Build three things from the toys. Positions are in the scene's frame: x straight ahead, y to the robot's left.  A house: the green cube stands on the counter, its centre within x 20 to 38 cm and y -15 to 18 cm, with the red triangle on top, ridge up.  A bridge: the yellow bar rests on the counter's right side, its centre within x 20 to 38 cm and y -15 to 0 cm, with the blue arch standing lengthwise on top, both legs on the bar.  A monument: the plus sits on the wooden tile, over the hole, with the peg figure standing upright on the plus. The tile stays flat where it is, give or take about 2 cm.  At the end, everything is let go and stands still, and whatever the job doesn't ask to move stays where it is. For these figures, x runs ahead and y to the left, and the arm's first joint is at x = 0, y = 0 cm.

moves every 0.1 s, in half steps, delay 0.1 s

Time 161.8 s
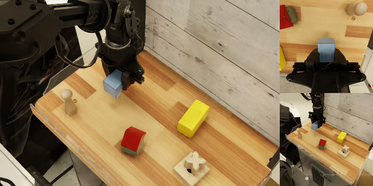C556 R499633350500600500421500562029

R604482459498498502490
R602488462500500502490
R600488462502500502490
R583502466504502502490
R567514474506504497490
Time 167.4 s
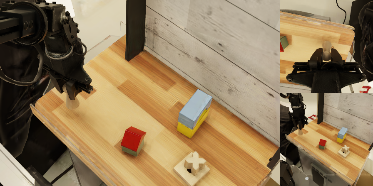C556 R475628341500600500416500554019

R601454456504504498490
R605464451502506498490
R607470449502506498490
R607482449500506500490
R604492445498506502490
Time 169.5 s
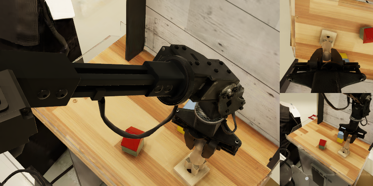C556 R525627315502600500416502555019

R500504500500500498518
R500502500500500500518
R500500500500500500514
hold
hold
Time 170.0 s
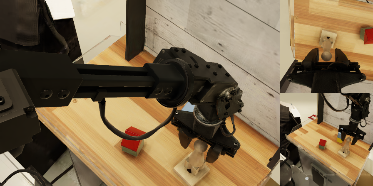C556 R525628315502600500416502555036

hold
R502466502502500498520
R506430503503500496520
R504420500503500494510
R505420495503500492500
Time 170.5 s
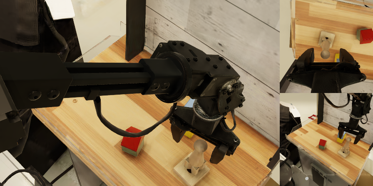C556 R524620315502600500417501555055

R499440494
R500454498
R502472500
R504484502
R502490502
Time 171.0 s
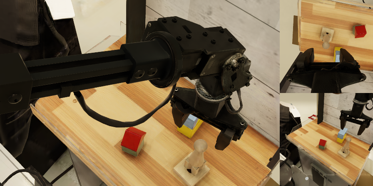C556 R524612314503600501417502555055

R502490500
R502492500
R502490502
R502490502
R502492500
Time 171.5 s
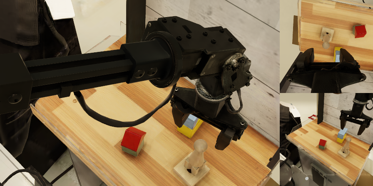C556 R524612314503600501417502555055

R502492500
R502490502
R502490502
R502492500
R502492500
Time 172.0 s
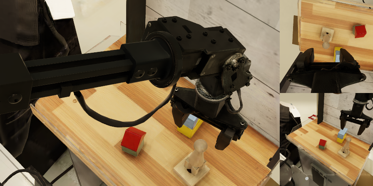C556 R524612314503600501417502555055

R502490502
R502490502
R502492500
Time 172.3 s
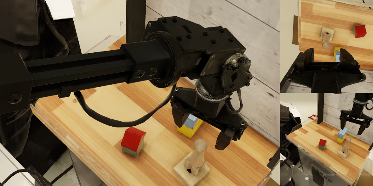C556 R524612314503600501417502555055

R502492500
R502490502
R502490502
R502492500
R502492500
R502490502
R502490502
done
